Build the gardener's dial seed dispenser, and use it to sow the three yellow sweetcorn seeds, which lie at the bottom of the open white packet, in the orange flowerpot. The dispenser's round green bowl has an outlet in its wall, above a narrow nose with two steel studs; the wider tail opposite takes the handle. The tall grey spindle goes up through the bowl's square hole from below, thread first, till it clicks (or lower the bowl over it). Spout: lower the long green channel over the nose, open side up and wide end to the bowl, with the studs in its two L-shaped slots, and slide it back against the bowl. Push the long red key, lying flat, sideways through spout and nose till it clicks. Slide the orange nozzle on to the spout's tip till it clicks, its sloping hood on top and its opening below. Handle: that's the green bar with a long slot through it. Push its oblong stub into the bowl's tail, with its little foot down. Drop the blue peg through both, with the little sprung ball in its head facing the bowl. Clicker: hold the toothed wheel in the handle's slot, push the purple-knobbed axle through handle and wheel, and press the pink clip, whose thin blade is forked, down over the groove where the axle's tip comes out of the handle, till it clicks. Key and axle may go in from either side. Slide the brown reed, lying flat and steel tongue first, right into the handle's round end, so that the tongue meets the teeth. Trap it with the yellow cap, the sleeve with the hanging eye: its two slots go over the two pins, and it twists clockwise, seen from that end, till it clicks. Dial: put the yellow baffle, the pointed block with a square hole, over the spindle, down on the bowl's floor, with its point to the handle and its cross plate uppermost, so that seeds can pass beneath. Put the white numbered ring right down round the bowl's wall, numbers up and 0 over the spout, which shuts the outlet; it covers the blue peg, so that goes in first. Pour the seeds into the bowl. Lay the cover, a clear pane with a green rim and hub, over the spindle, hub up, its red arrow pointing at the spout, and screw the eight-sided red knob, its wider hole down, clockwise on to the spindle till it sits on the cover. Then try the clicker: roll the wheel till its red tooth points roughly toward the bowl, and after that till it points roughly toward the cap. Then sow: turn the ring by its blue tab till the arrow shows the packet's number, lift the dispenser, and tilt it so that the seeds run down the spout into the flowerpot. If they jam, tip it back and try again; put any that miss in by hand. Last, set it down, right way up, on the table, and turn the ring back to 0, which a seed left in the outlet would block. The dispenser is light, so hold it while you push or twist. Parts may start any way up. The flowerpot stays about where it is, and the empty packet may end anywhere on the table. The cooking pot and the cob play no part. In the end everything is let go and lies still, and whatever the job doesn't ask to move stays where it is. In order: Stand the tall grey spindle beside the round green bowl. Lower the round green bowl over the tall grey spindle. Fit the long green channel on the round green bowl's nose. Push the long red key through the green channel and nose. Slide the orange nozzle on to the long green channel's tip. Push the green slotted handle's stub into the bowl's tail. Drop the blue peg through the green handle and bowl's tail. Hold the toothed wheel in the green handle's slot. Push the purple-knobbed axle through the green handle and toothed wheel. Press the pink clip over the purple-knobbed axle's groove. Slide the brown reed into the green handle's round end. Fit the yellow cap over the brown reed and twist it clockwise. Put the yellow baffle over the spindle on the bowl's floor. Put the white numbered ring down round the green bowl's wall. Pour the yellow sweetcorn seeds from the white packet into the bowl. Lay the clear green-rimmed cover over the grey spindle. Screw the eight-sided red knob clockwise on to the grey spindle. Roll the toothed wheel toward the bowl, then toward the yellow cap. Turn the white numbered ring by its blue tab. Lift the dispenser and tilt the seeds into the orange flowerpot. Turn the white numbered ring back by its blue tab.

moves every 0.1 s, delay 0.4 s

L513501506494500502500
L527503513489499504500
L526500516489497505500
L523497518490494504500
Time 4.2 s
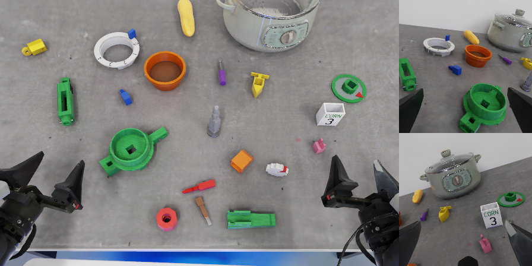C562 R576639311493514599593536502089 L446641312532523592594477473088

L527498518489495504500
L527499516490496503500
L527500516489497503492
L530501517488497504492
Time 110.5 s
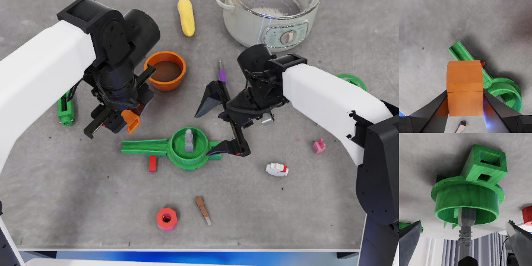C562 R507661332432571484525502403088 L472644331499600500556500583031

L486531503502481499490
L491527502502485499490
L494526503502487499490
L495525503502488499490
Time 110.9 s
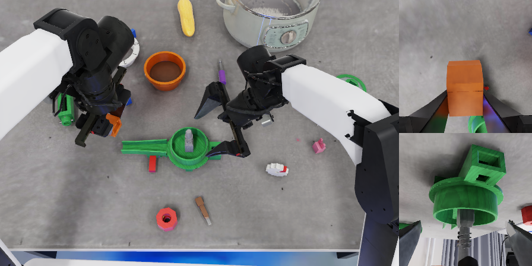C562 R506661332432571483525501403088 L462650331499600500531500595031

L495524502501489499490
L496520502501491500490
L498512501501494500490
L500509500500496500490
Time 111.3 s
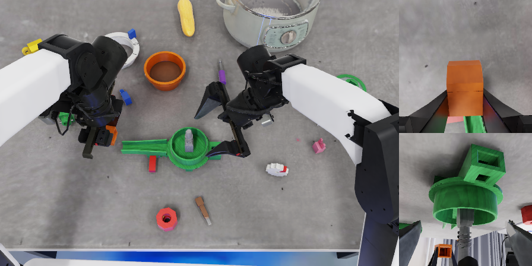C562 R506661332432571483525501403088 L459660332499600501516499599031

L502509500500497500490
L502509499
L502508499500498500490
L502507499
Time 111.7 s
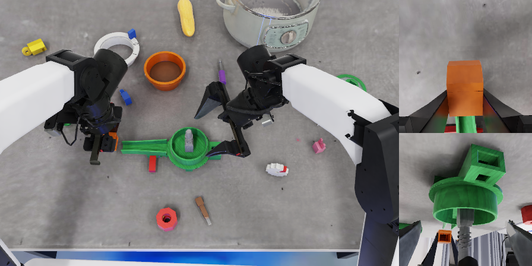C562 R507661332432571483525501403088 L458668332499600502505498600030

L502507498500497500490
L502507498
L501505498
L500502499
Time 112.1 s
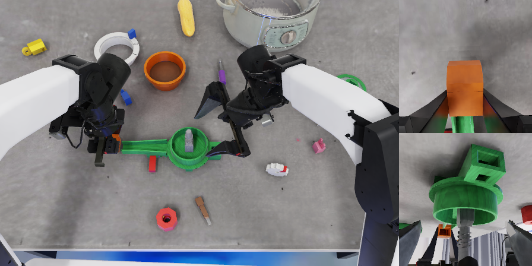C562 R507661332432571483525501403088 L459671333499600502503498600030

hold
hold
hold
hold
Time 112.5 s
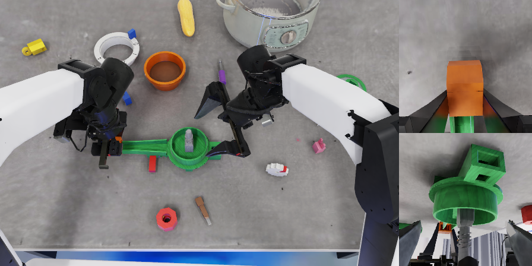C562 R507661332432571483525501403088 L460674332499600502501498600030

hold
hold
hold
hold
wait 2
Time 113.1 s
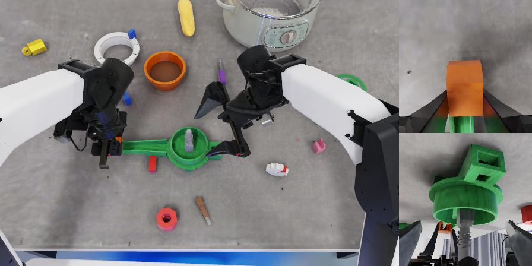C562 R507661332432571483525501403088 L459674332499600502501498600030

hold
R494507498
R489512496499499499500
R487513496
R489510497
R492508499
R493509499
R494508499
R495507499
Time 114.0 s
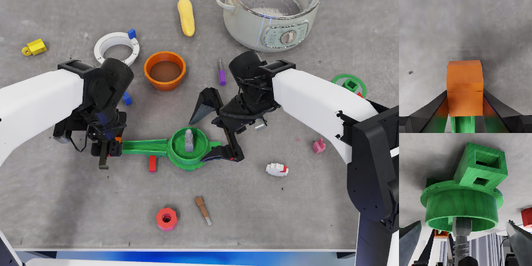C562 R503665330432571481526499404088 L459674332499600502500498600030

R495507499
R495508499
R495507499
R497505499500500499460
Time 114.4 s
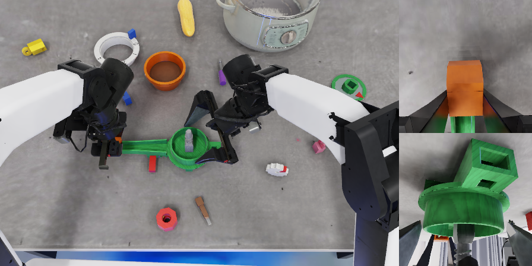C562 R501667330432571481526499403088 L459674332499600502500498600030

R499503500500500499460
R500503500500501499460
R500503500500501499460
R500503500500500499460
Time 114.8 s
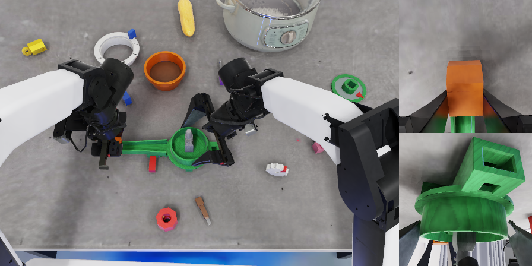C562 R499669330432571481526499403086 L459674332499600502500498600030

R500503500
R500503500
R500503500
R500503500
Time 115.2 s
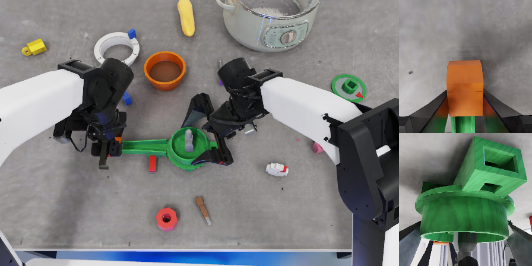C562 R499669330432571481526499403084 L459674332499600502500498600030

R500503499
R500502500
R500502500
R500502499
R500502499
R500502500
R500502499
R500502500
R500502499
R500502500 L500501499499499500490
R500502499 L499502497498499499490
R500502499 L499503496497499498490
R500502500 L499502498497499498490
R500502499
R500502499
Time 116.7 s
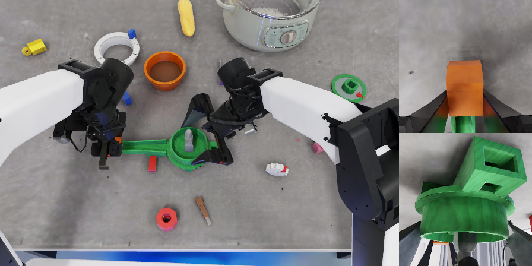C562 R499669330432571481526499403084 L459674332499600501500499600030

R500502500 L502499500
R500502500
R500502499
R500502499
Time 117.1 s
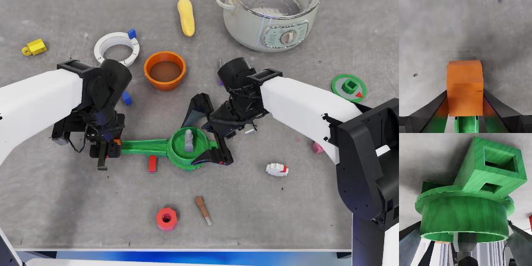C562 R499669330432571481526499403084 L458675331499600499499501600030

R500502499
R500502500
R500502500
R500502499
hold
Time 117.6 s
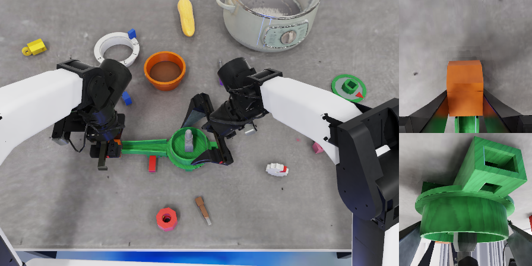C562 R499669330432571481526499403084 L459674331500600498499502600030

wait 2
R500501500 L502500501
R500500500 L504500501
L506501500
L508501499
L510501500500501499490
L512501500500501498490
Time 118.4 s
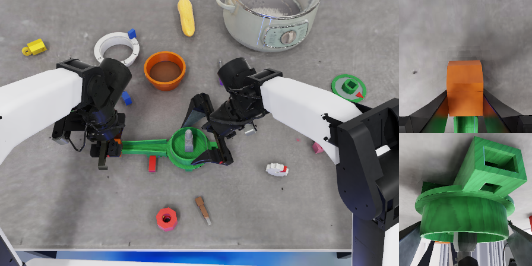C562 R499669330432571481526499403084 L459674331500600499499501600030

L514501500501501497490
L515501500501501496490
L515501501501500497490
L514501500
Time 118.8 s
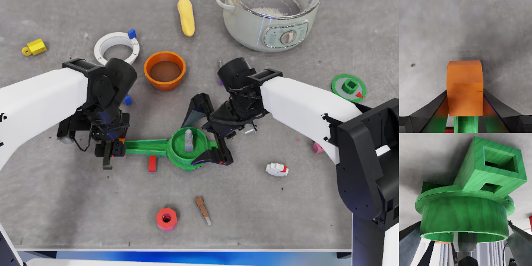C562 R499669330432571481526499403084 L462674331501600499500501600030

L516500500500501497490
L514500499500501496490
L508501500
L507501500
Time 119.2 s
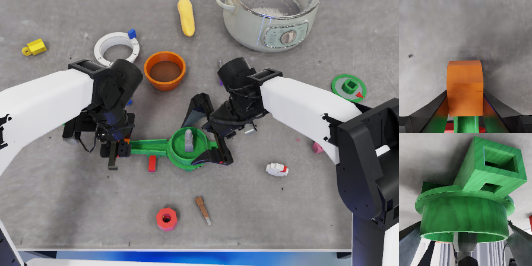C562 R499669330432571481526499403084 L465674331501600500500500600030

L507501499
L504501499499500499490
L501501499499500501490
L498501500499500502490
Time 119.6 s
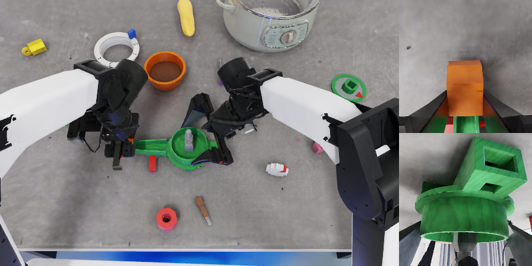C562 R499669330432571481526499403084 L467674331502600500500500600030

L497501499
L498501499
L498501500
L498501499
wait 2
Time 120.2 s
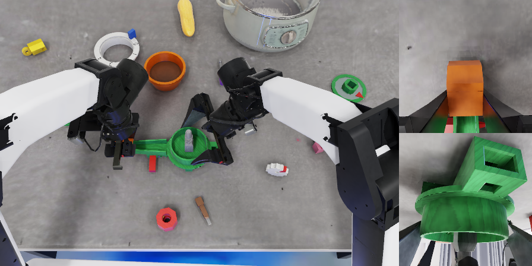C562 R499669330432571481526499403084 L466674331502600499500501600030

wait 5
L499500500500500501514
L499500500500500501509
L499500501500500501508
hold
hold
hold
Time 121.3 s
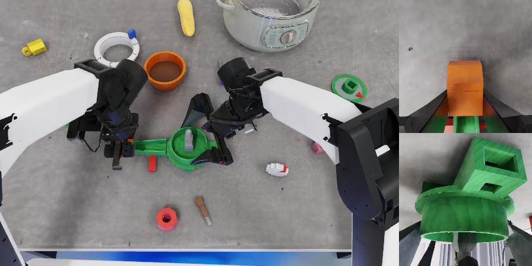C562 R499669330432571481526499403084 L466674331501600499499501600035

L499484502500502499500
L497469504500504499500
L488471510500511499500
L481482513498518499500
L477494515498523499500
L478497516498525499500
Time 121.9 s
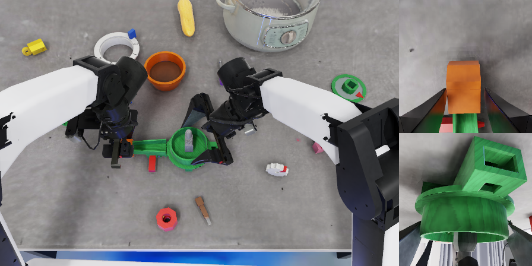C562 R499669330432571481526499403084 L465671332501600499500501600040

L478499517498525499500
L478500517499525498500
L478500517499525498500
L479500518499525498500
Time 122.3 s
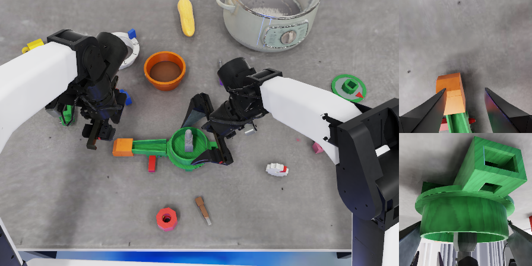C562 R499669330432571481526499403084 L458664338501600498520501598040

L479500519499525498500
L479500518499525498500
L479500518499525498500
L479500518499525498500
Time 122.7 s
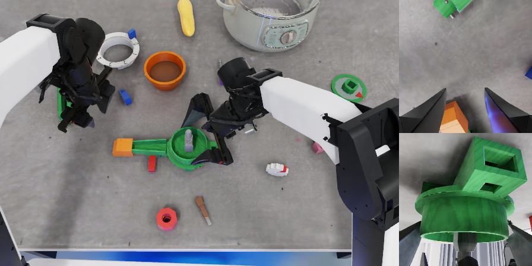C562 R499669330432571481526499403084 L450664344501600497544503590040

L478500518499525498500
L478500518500525498500
L488501511500517498500
L490501511500515498500
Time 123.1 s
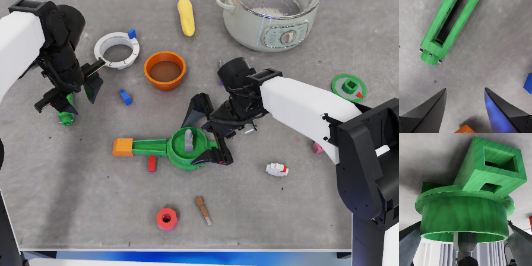C562 R499669330432571481526499403084 L442664352501600495567503574040

L489500512500515498500
L487501513500515498500
L493501507500510498500
L496501506500508498500
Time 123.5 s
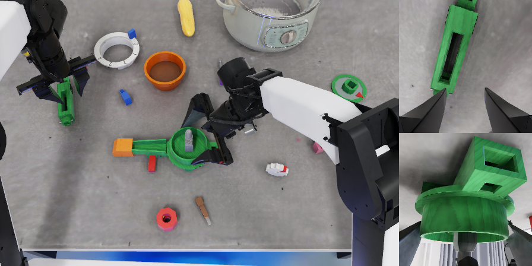C562 R499669330432571481526499403084 L434664358500600494584503554040

L496500507500508498500
L495501508500508498500
L496501506500507498500
L496501506500507498500
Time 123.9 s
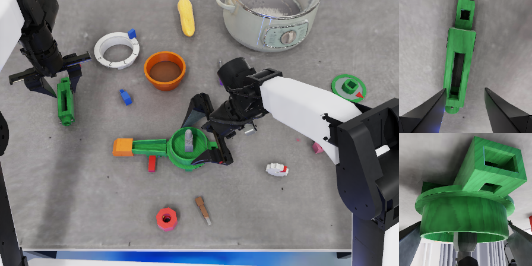C562 R499669330432571481526499403084 L429664362500600493592502539040

L496501506500507498500
L496502506500507498500
L499501505500504498500
L501501503
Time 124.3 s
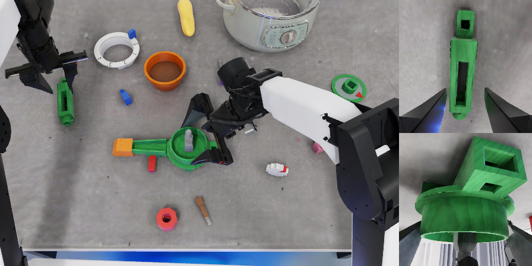C562 R499669330432571481526499403084 L427664364500600493595502532040

L503501502
L503501502
L503501502
L503501502
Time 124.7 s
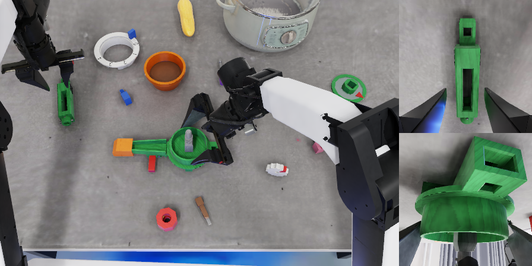C562 R499669330432571481526499403084 L425664365500600492596502526040

L503501502
L503501502
L503501502
L503501502
L503501502
L503501502
L503501502
L502501502
L501501502
L501501502
L501501502
L501501502
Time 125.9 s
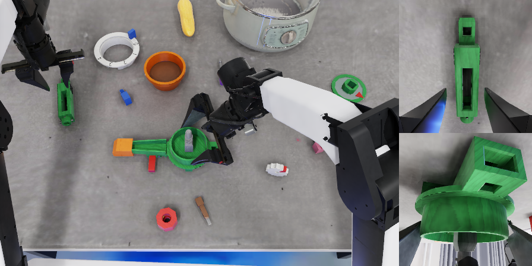C562 R499669330432571481526499403084 L425664365501600492597501526040

L501501502
L501501502
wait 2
L501501501
hold
L501510500
L501518500
L501517501
L501513503
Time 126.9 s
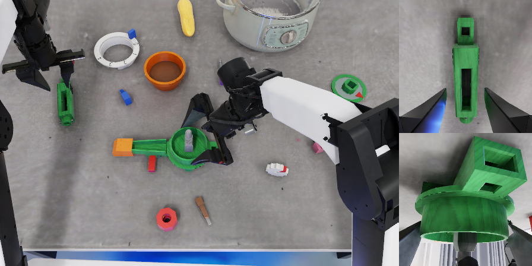C562 R499669330432571481526499403084 L425665365501600492597501526040

L501511502
L501510501
L501508501
L501504502
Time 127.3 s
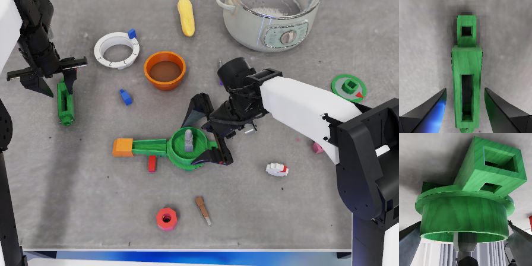C562 R499669330432571481526499403084 L425670364501600491597501526040

L501504502
L502506501
L502508500
L502507500
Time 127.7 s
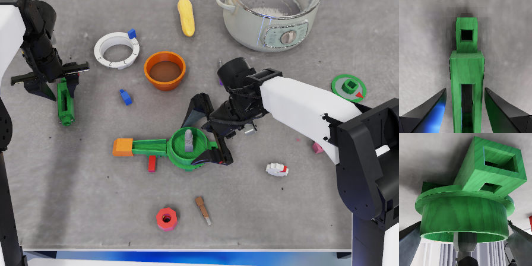C562 R499669330432571481526499403084 L425674364501600491597501526040

L502504501501500500460
L502501501501500500460
L501500501501500500471
L501500501501500500470
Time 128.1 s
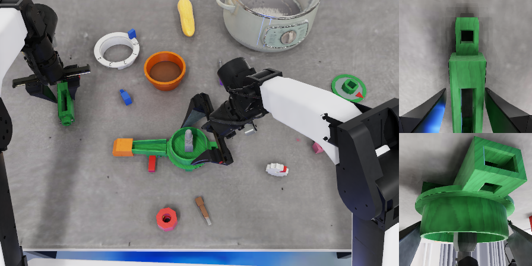C562 R499669330432571481526499403084 L425676364501600492597501526040

L501500501501500500470
hold
hold
hold
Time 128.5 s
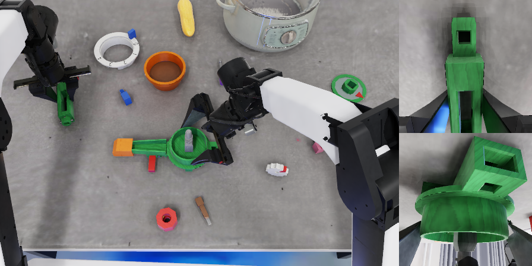C562 R499669330432571481526499403084 L425677364502600492597500526030

hold
R500500500500500500514
R500500500500500500506
R500500500500500501505
R498496499499499503500
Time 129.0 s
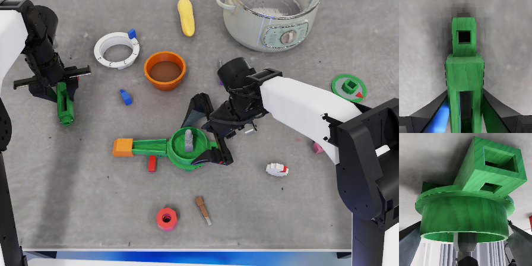C562 R499669330432571481526499403084 L425677364502600492597500526030

R498495499499499503500
R498495500499499503500
R509484503500499503500 L501484500
R520474506 L500469499
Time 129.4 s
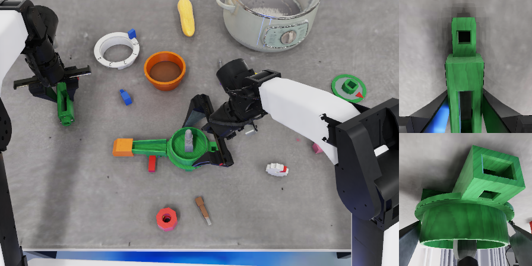C562 R499670330434573482525499403088 L425677364502600492597500526030

R529470504504499500500 L502458496499499500490
R530472499507499498500 L504457491498497500490
R527479496507498497500 L505463489497496500490
R528484496508498496500 L510466487499495499490
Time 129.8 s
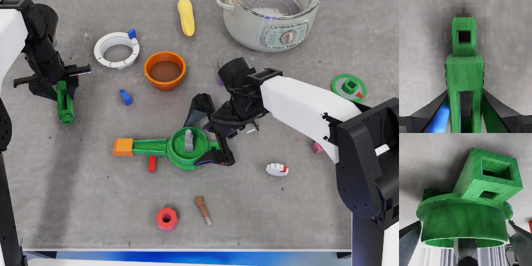C562 R500670330435573481525498403088 L426676365501600493597500525030

R530486495510498495500 L515467485502493499490
R530485494512499494500 L519467484503492499490
R530486495512499494500 L525477482501491499490
R529487496511498494500 L529487479497490499490
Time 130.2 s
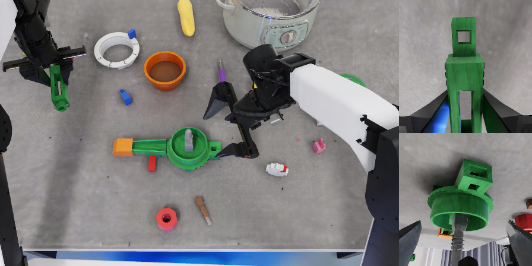C562 R513661331439578488525504403088 L427660365501600495596500528030

R530487496511498493500 L532493477496489499490
R518490497507498496500 L519495484497492500490
R518490496507498496500 L519495485498492500490
R523490495509497495500 L522498483497490500490
